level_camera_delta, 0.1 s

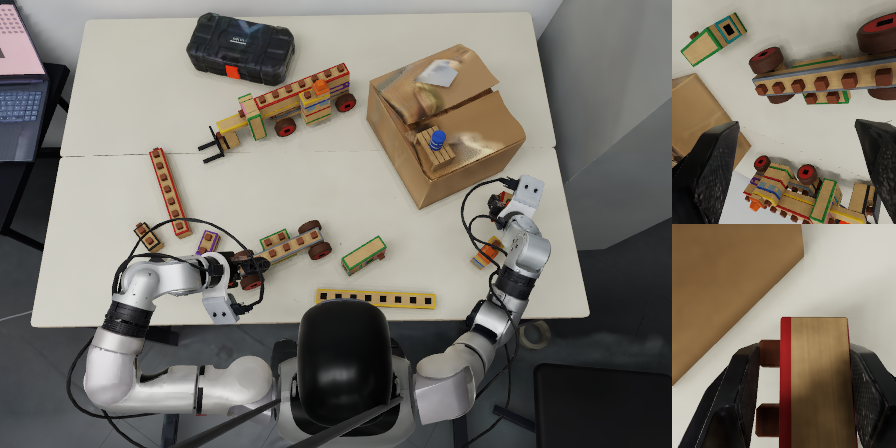R 348 958 372, 10 72 69, 94 16 -30, 43. L -168 855 207, 43 86 28, -89 45 2, 66. Camera 1034, -1 95 32, 100 1 0

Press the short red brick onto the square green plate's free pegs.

R471486491502487511457 L501501506512509508503
